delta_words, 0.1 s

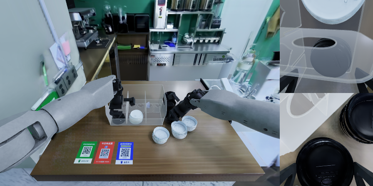R 200 580 592, -37 87 34, 70 2 71, 84. L -131 568 604, 0 99 13, 2 13 -99, 86. Base. Camera 635, 0 58 81, 100 0 0

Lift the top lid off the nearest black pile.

R right 0 close 8 L right 0 open 4 B500500500
